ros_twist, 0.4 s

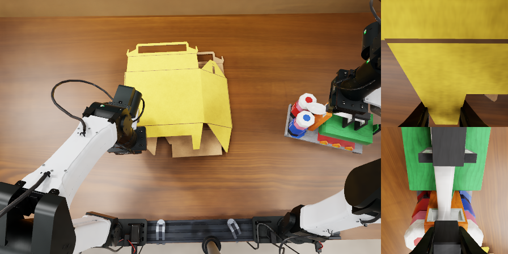R 304 -346 190, -6 -2 -100, -96 28 5, 20. L 236 192 64, 0 1 -100, 4 -100 -1, 26. Camera 61 29 791, 31 -1 -95, -2 -100 0

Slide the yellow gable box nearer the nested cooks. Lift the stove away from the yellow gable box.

right_twist: {linear: {x: -0.050, y: -0.095, z: 0.002}, angular: {x: 0.02, y: -0.02, z: -0.71}}
right_gripper: {position: 0.009}
left_twist: {linear: {x: 0.002, y: 0.001, z: 0.001}, angular: {x: 0.00, y: 0.01, z: 0.00}}
left_gripper: {position: 0.013}
